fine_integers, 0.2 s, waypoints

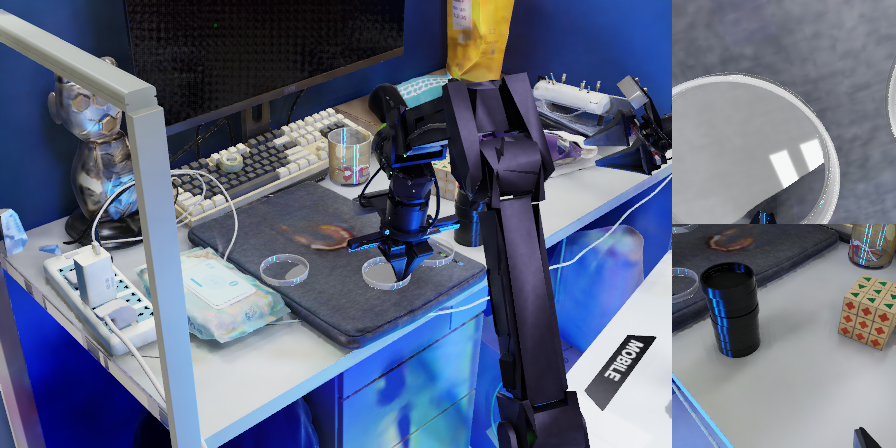R 225 -325 137, 75 58 -32, 60 -80 -2, 72. L 353 48 45, 12 -8 -99, -49 -87 0, 0. Camera -198 897 725, 53 -68 -51, -79 -62 0
22498,-32540,13700,-21653,-7132,-15446,7161,35261,4751,4478,29898,-7897,2176,0

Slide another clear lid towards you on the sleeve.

22492,-32530,13691,-21654,-7132,-15442,7192,33970,4544,4698,29944,-7769,2350,0
